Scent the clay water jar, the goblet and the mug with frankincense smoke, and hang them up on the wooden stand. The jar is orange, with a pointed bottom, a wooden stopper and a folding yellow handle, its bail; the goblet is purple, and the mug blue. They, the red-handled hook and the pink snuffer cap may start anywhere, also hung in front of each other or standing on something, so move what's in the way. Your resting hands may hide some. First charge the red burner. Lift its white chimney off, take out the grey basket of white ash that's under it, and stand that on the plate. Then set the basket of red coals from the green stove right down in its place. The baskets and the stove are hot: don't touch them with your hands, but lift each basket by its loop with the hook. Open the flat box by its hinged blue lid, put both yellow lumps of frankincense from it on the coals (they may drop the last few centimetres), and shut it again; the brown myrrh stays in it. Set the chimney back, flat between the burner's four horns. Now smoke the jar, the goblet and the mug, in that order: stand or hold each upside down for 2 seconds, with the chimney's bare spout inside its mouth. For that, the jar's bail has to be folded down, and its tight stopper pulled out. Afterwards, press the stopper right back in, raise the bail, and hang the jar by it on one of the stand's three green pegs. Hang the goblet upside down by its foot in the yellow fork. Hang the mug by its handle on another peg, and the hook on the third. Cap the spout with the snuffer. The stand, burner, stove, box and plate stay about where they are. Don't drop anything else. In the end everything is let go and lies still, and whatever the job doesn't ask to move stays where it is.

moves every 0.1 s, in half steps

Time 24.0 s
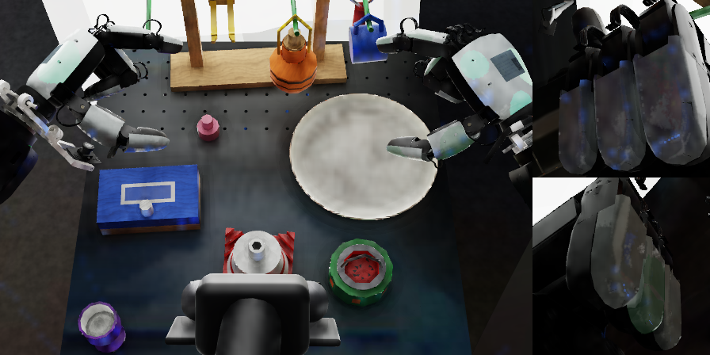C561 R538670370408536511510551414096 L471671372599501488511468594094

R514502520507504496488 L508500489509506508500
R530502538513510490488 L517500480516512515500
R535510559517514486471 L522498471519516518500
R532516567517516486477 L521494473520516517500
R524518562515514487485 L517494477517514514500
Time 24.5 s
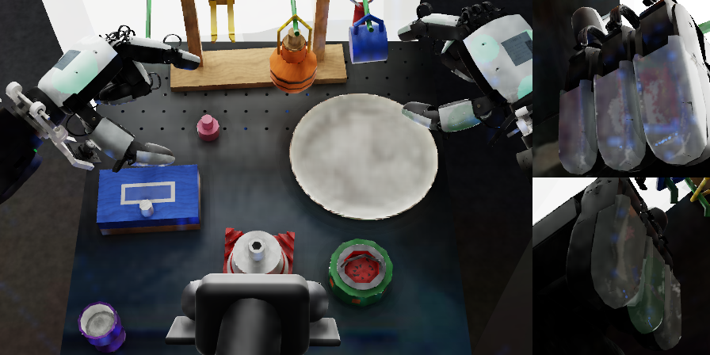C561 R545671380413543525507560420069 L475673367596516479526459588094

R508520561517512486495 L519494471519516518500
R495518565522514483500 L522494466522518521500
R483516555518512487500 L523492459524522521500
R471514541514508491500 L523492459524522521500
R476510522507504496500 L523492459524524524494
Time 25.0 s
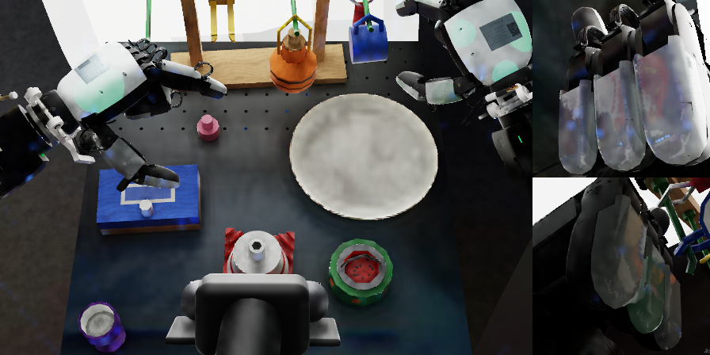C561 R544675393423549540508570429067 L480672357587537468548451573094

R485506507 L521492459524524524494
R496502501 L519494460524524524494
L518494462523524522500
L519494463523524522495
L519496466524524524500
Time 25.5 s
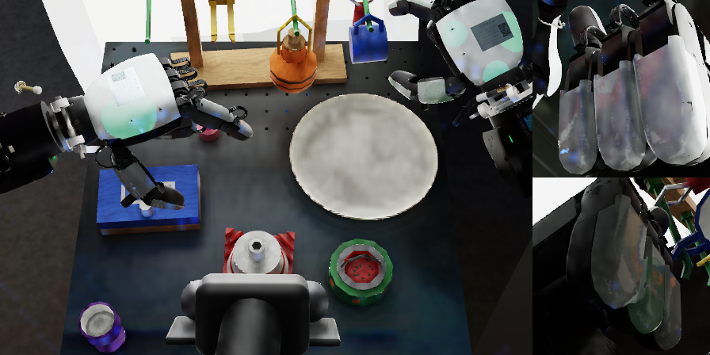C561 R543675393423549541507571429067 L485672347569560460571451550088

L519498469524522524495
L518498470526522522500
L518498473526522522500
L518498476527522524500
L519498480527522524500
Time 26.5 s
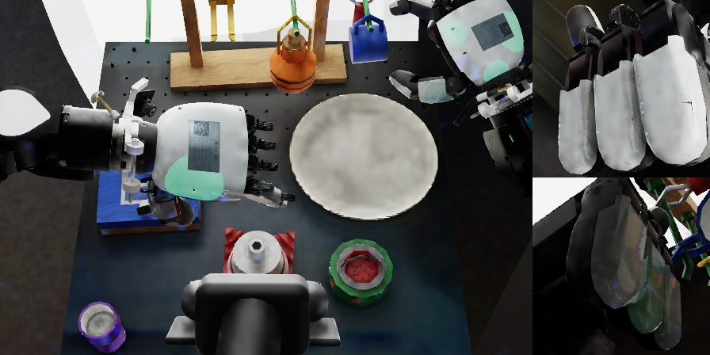C561 R543675393423549541507571430067 L492674336524594476597476503085

L527504481529524522500
L527504481530524521500
L524506481527524518500
L521506481521522515500
L517506486516518512500
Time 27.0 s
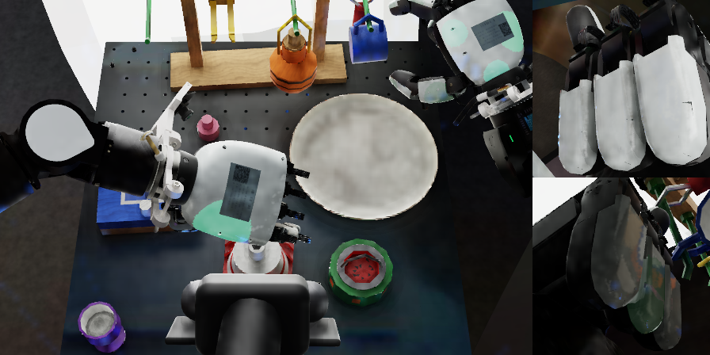C561 R543675393423549541507571430067 L496676332505600492598494483085

L513502490510510507500
L511502491509508503500
L510506493507508501500
L508510491507508504500
L508512491506508506500
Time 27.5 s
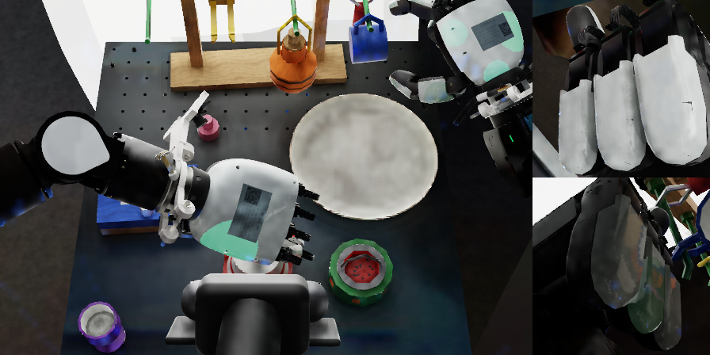C561 R543675393423549541507571430067 L497678331500600498597499476085

L510506493506506503500
L507500496
L506498497
L504498499
L504498501
L503498500
hold
L503498500
L504498501
L504498501
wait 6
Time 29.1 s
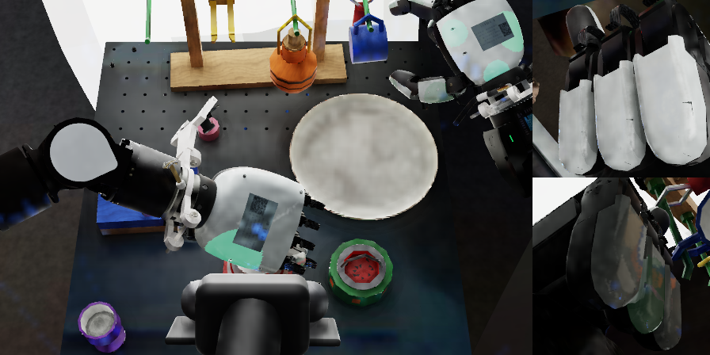C561 R543675393423549541507571430067 L498679330500600500597500474085

L500522500
L501546499
L499552496
L497544497
L499536499
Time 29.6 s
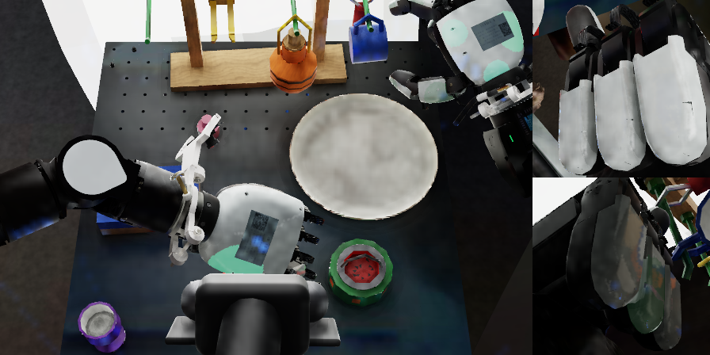C561 R543675393423549541507571430067 L498687330500600501596500473085

L499536499
L499522499
L499510499
L499502501497500500460
L499500501499500501460
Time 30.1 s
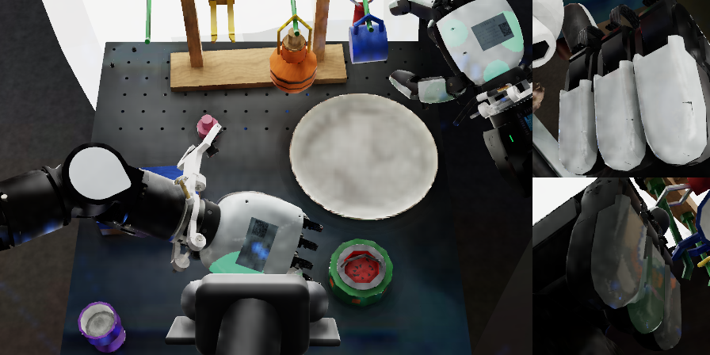C561 R543675393423549541507571430067 L498691330500600500596500474065

L499500501500500500470
L500500500500500500487
L500500500500500500491
L499500501500500500491
L499500501500500500491
L499484501
L499468501
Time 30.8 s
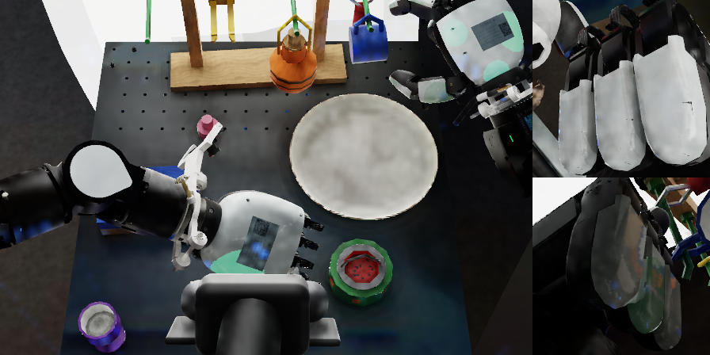C561 R543675393423549541507571430067 L498690330499600499596501473055

L499454504
L499452501
L497452503
L497454503
L499472501
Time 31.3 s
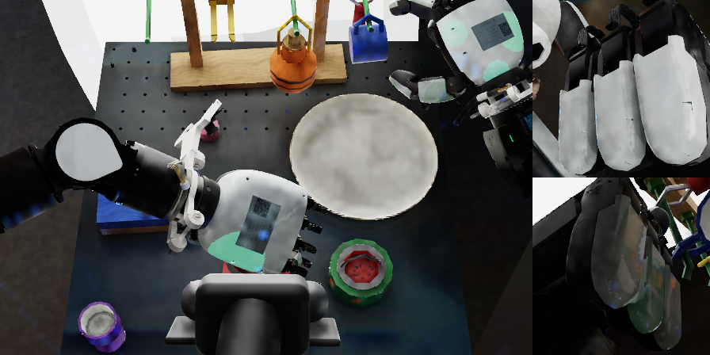C561 R543675393423549541507571430067 L499679330500600499596500473055

L499488501
hold
hold
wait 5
L500490528499496499490
L501480557497494497490
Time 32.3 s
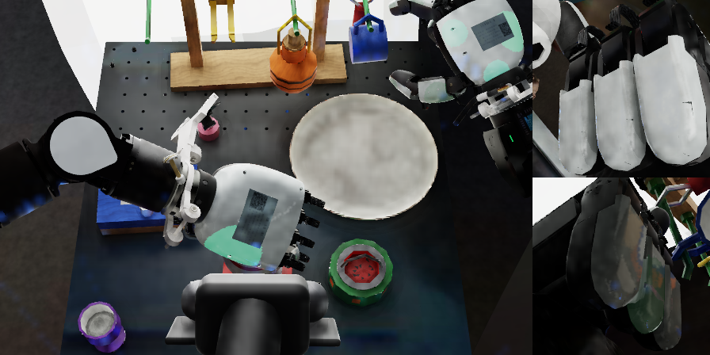C561 R543675393423549541507571430067 L498678332500600499597500474055

L501484554500494497490
L507498554
L509512556
L511516575501500499490
L504536568
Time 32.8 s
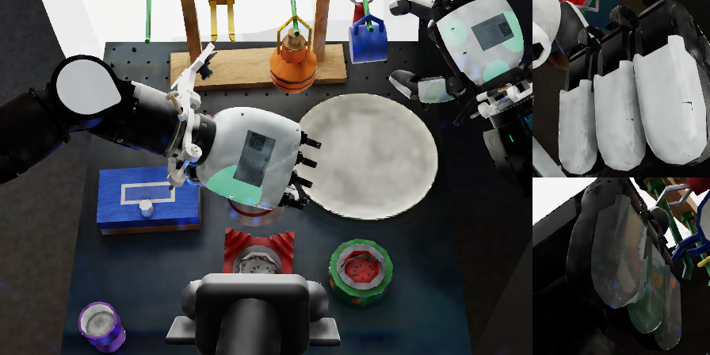C561 R543675393423549541507571430067 L498678348502600502597499476055

L499552552499504501490
L492564545496504504490
L498542528
L500544517
L502546510
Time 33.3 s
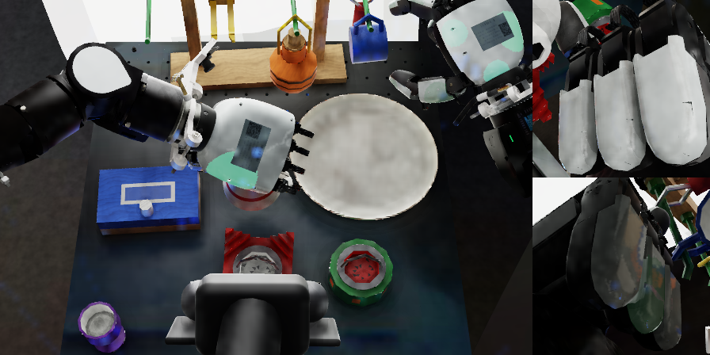C561 R543675393423549541507571430067 L497689356501600501597500474055

L497554509
L497534509
L501528504
L503526500
L503530497
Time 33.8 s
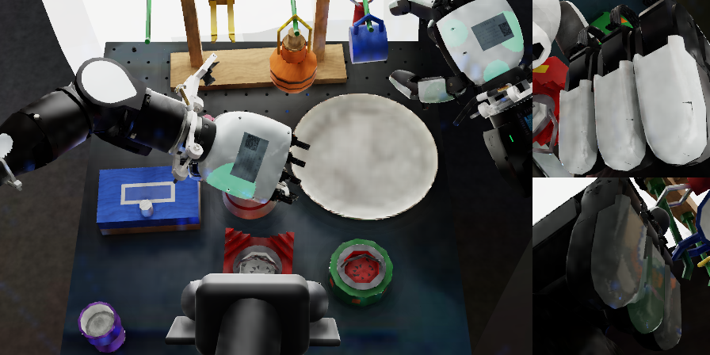C561 R543675393423549541507571430067 L496697358500600501597500474055

L501520499
L503516500
L503516500
L501518499
L501520499
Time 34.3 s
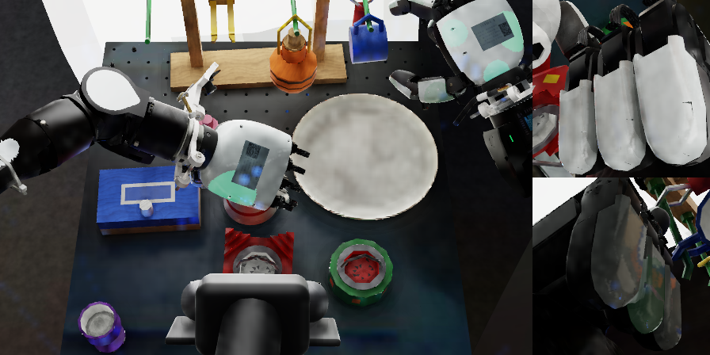C561 R543675393423549541507571430067 L496700357500600501597500474055

L500520500
L500514500
L501508499
L503504500
L503502500499500501529
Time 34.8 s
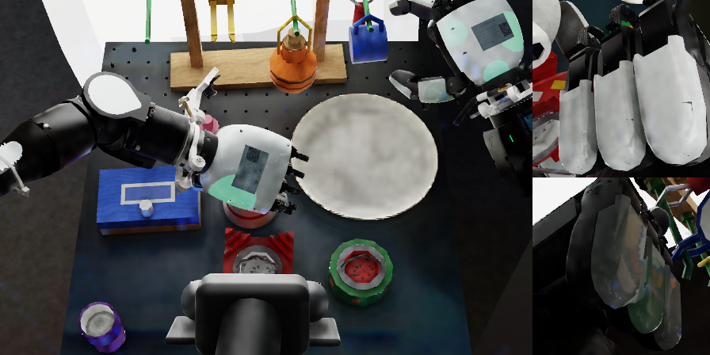C561 R543675393423549541507571430067 L496702357500600500597500474055

L501502501499500501529
L501502501500502500521
L501502501500502500513
L500504500500500500509
L500504500500500500507
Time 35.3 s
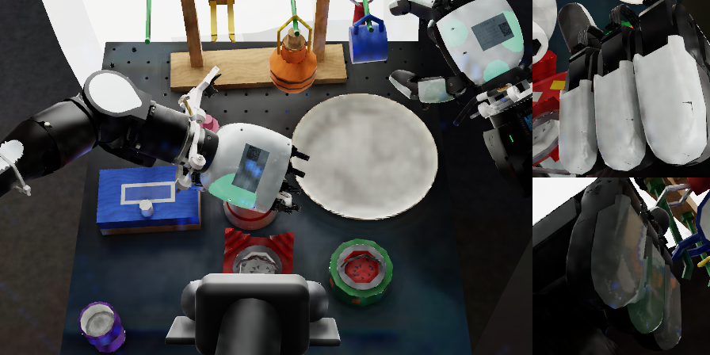C561 R543675393423549541507571430067 L496702358500600500596500474073

L501504499499500501505
hold
hold
hold
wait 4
R489508506 L499474501
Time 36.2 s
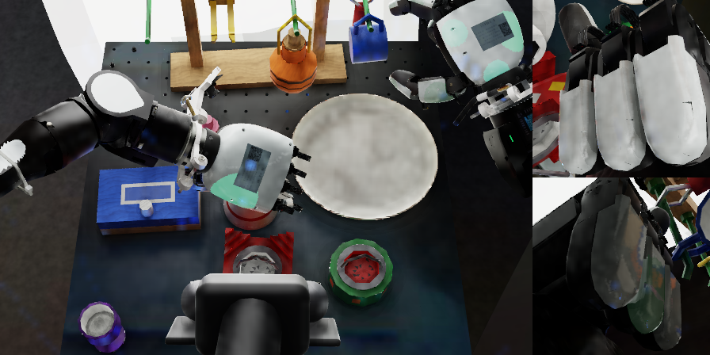C561 R543675394423549541507571430067 L496702357499600499596501474074

R476514513 L499448501
R471518513 L501426501
R466520509 L497424503
R472518509 L467444496503498497500
R475514509 L440462490500494494500
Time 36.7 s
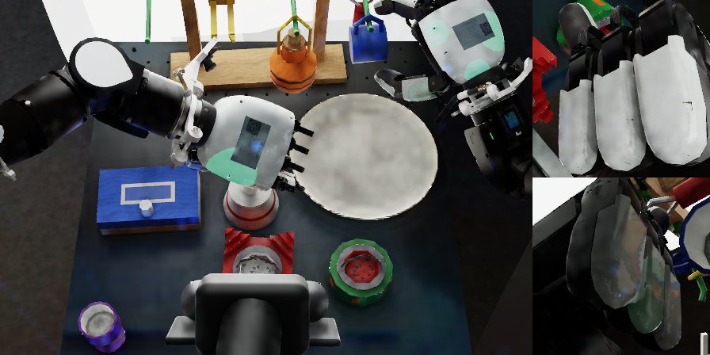C561 R539678396423549541507571430067 L495688356501600499596499474074

R479512507 L429478487497492494500
R486506503 L422486489499492496500
R492504500 L419492486499492496500
R497502500 L416496480496492496500
R497502500501500501467 L413500480496492499500
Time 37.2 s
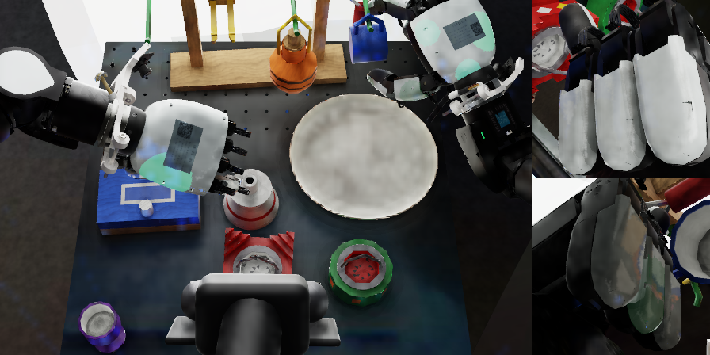C561 R537679397423548541507571430062 L478686353504600497597495478074

R497502500501498501467 L413502480497494500500
R496502499499498501476 L416504480497494500500
R497494497500500500489 L416504480496494501500
R499486499500500500489 L415504482497494503500
R499482499500500500489 L415504482499494501500
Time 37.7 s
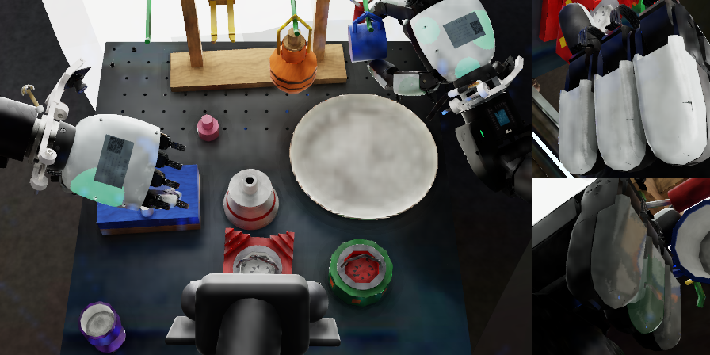C561 R537678397423548541507571430046 L461687349504600496598495480074

R500486500 L413502483499492501500
R503490500 L413502486497492500500
R503496500 L421500487499494501500
L446500492
R503496486 L459496494
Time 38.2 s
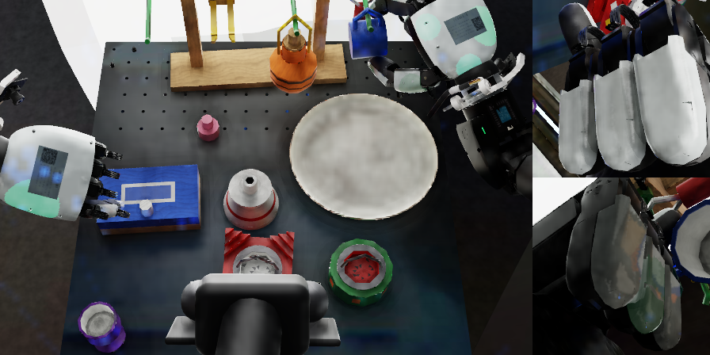C561 R537677397423548541507571430046 L445687346503600495599496484074

R502498475 L460496495501496499500
R504498470 L460498495
R505500477 L463498495
R505498480 L479496499
R505498480 L493498499
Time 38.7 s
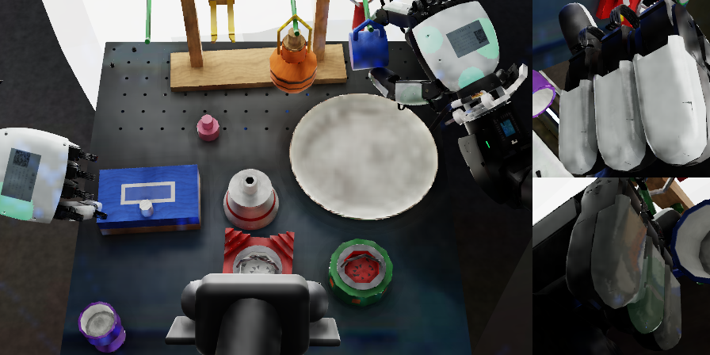C561 R537676392423548541507571430046 L439687345504600495599496485074

R504500482
R504500482
R505500483
R505500483
R504500490
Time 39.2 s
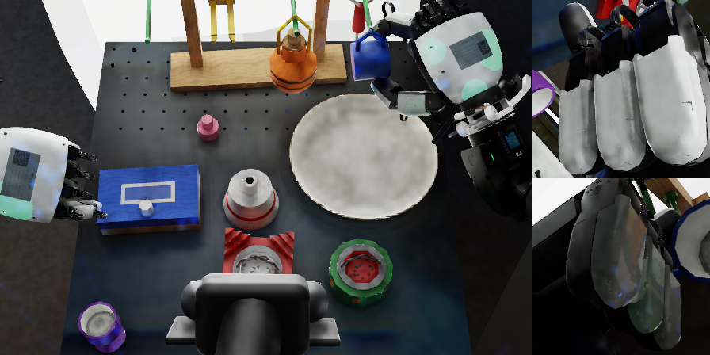C561 R537676388423548541507571430046 L439687345504600495599495485074

R503498494
hold
hold
hold
hold
R497486475499508507490
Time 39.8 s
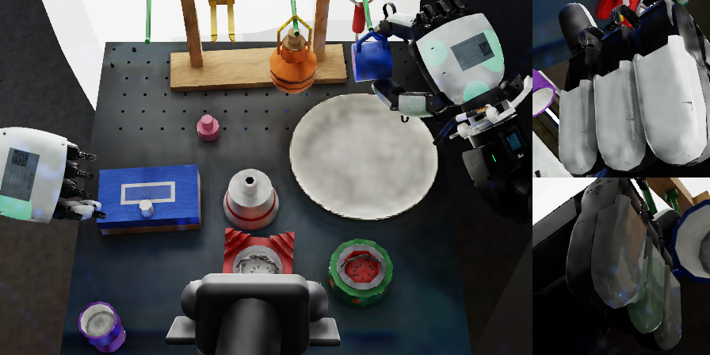C561 R537676387423548543505571430046 L438687345504600495599496485074

R492472448499516513490
R473462433496516516490
R459462436495514514490
R452462437492512514490
R464470457495506511490
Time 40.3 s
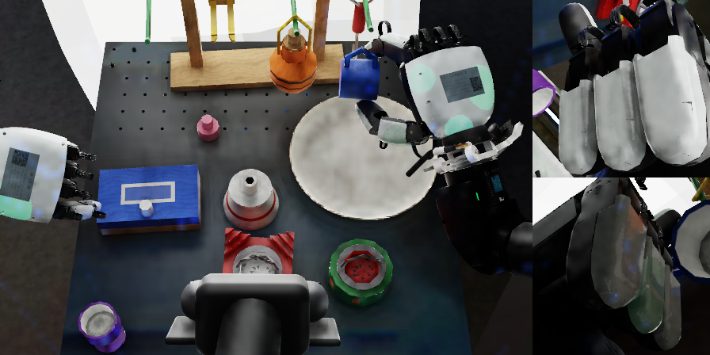C561 R530669374425543551490568428046 L439687345504600495599496485074

R454476467496504507490
R444482471496506504490
R427478466494506509490
R437486470494500509490
R430496486496500504490
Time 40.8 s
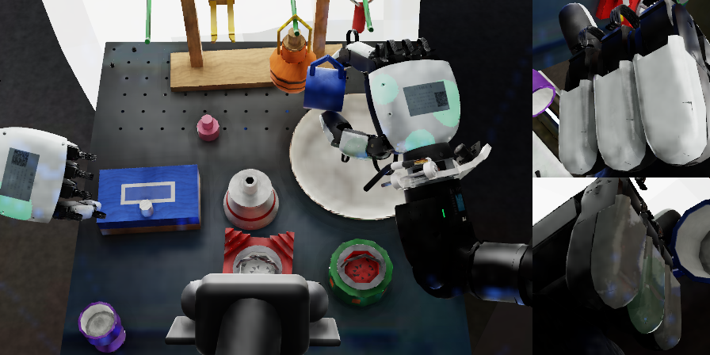C561 R520666368428543554484566427046 L439687345504600495599496485074

R426506501497506500490
R410506504497506503490
R422504497
R424508504500500503490
R425514517501506499490
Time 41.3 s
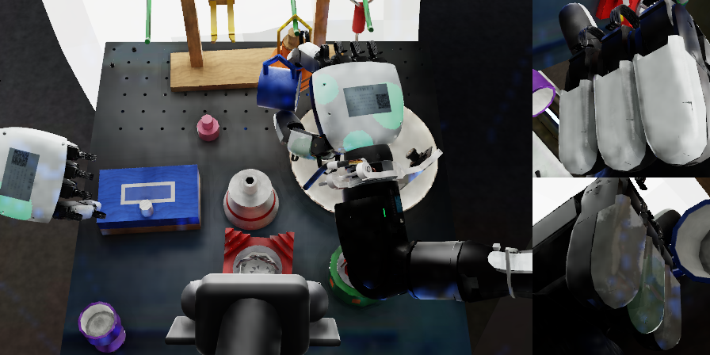C561 R507668371433545559481566427046 L439687345504600495599496485074

R416518524501508499490
R424512510
R422512508500502503490
R422514517503508500490
R413518521503512500490
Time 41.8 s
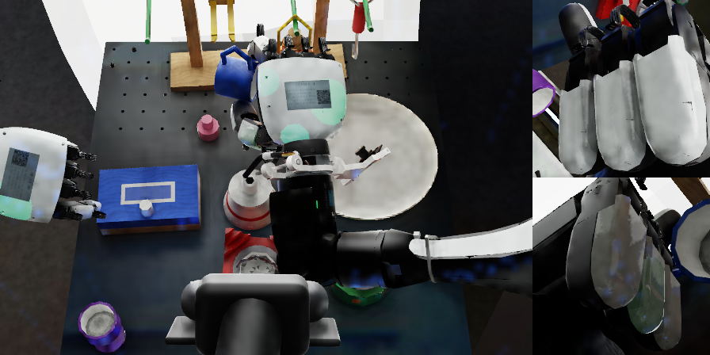C561 R494671377440546566476568430046 L439687345504600495599496485074

R424514507
R419512500501504501490
R427512504503508497490
R425512505503508500490
R428510500501504501490
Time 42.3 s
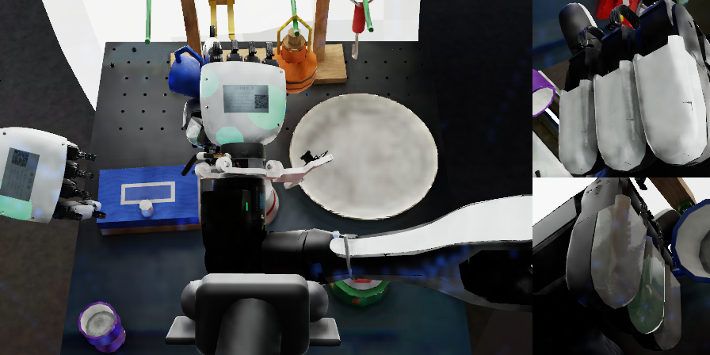C561 R481675379446546571472569433046 L438687345504600495599496485074

R446506498
R456502499501504501490
R465500502
R466500503503504500490
R469502501
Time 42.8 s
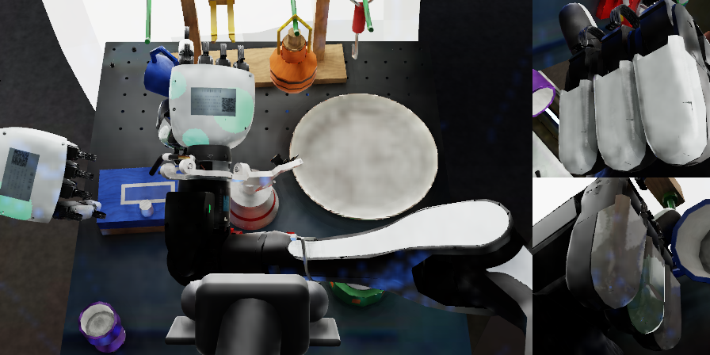C561 R474676380450546573470570435046 L438687345504600495599496485074

R472500500500502500490
R472500500
R473498502501502501490
R477498500
R483498497
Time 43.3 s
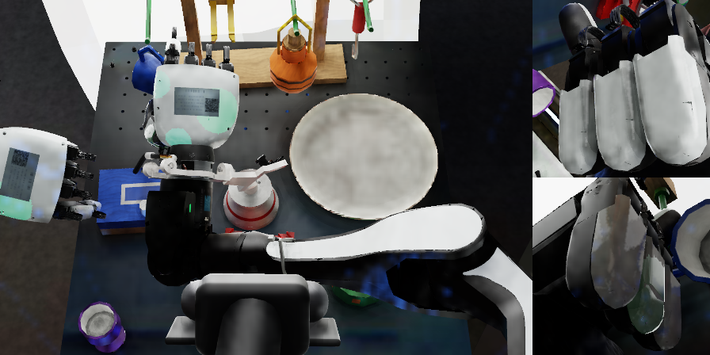C561 R470677381451546574468570436046 L438687345504600495599496485074

R489496497
R493496499
R493496499
R493498499
R496498499
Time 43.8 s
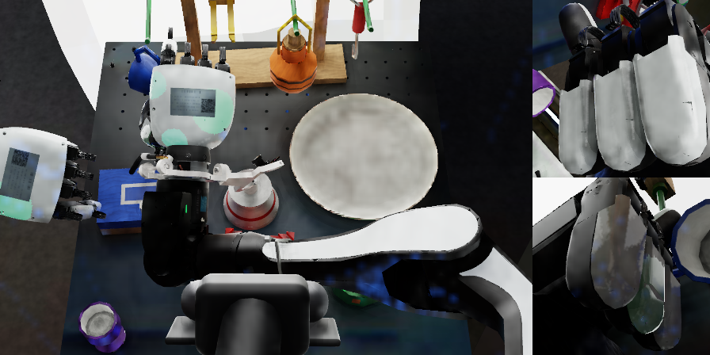C561 R469677381451546574468570436046 L438687345504600495599496485074

hold
hold
R496498510
R495496523501500499490
R495496534
R495498537
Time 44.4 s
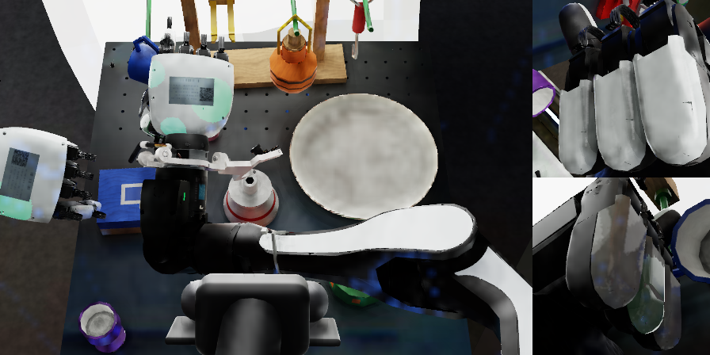C561 R469676385452545575468571437046 L438687345504600495599496485074

R496500524
R495500520
R493500518
R495500520
R497500517
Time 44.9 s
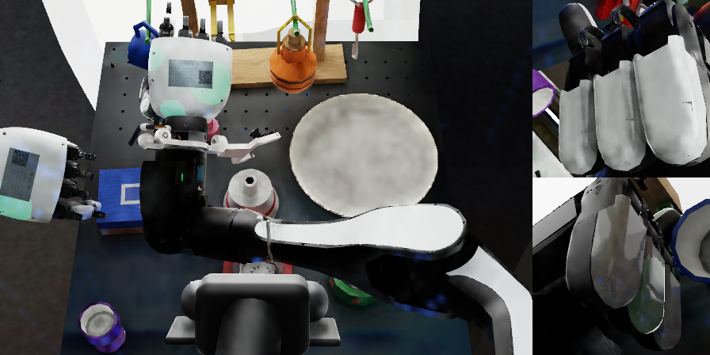C561 R469676390452546575469571437046 L438687345504600495599496485074

R496500510
R496506504
R494512500
R496516499
R497514497
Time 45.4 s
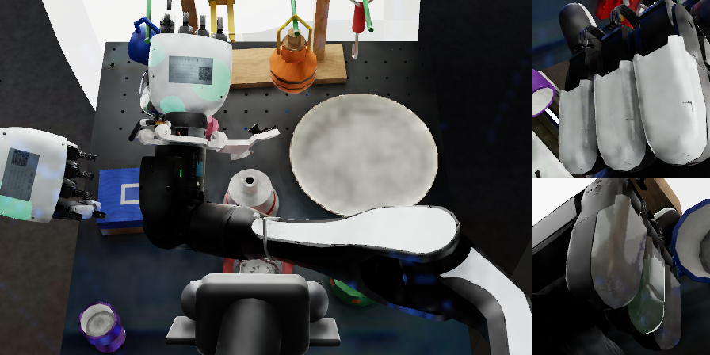C561 R468677392452545575468571437046 L438687345504600495599496485074

R497512497
R497506497
R499504499500500500522
R499502499500500500522
R499502499500500500515
